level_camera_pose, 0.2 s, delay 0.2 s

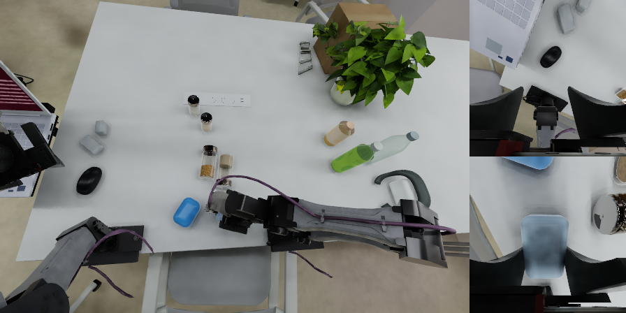R 91 682 54, -47 88 7, 20 3 98, 65. L -406 494 135, -22 91 35, 84 0 54, 86. Camera 707, 13 92 37, 99 -14 0
R523670264453588507520503598065 L398624284478591535584500554086

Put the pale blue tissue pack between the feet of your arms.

R523671264452587509521501598043 L398624284478591535584500554087
